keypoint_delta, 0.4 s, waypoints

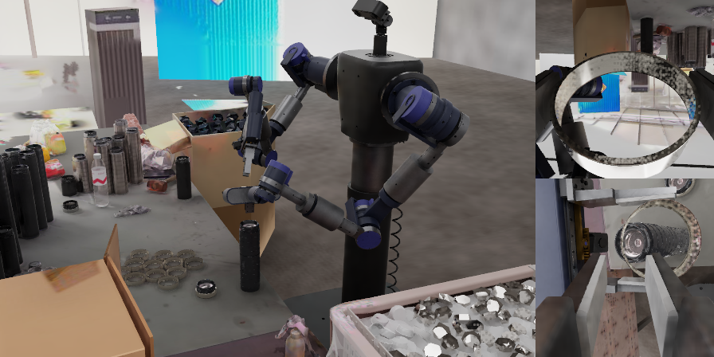R -66 612 1746, -11 77 -63, -18 61 77, 22. L -79 680 1727, -23 34 91, -97 0 -25, 68. Camera 974, 0 34 94, 100 0 0

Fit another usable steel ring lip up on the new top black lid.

R500476514513502500511506508 L500500499505499501494500499
